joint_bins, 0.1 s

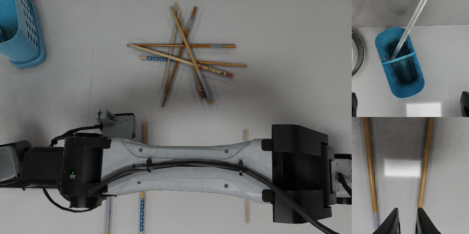R joints 89 126 110 -77 -1 84, 5 106 76, -1 -4 -100, 8 -100 4, 18. L joints 12 78 98 -84 6 12, 278 352 294, 45 -2 -89, -2 -100 1, 98. Camera -2 6 712, 18 1 -98, 2 -100 -1

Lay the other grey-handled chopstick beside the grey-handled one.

124 124 122 130 128 123 46 128 128 128 128 128 128 255
